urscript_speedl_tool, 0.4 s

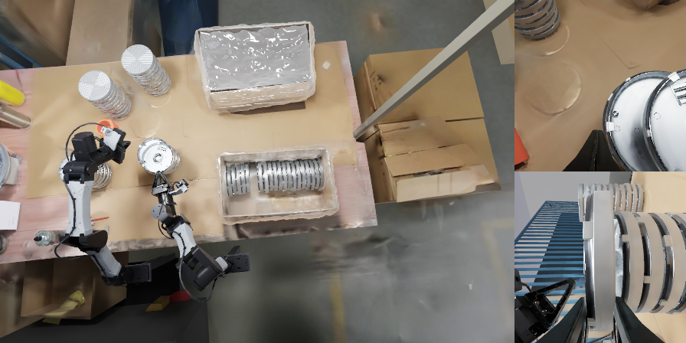R -401 1115 183, -28 9 95, 7 99 -7, 22. L -529 1070 304, 36 73 58, 86 -1 -52, 0. Camera 1317, 0 98 17, 100 0 0

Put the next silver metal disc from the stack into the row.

speedl(in_tool([0.166, -0.159, -0.105, -0.61, -0.03, -0.79]), a=5) # right
rq_move(255) # right
speedl(in_tool([0.001, 0.001, 0.001, 0.00, 0.00, 0.00]), a=5) # left
rq_move(254) # left
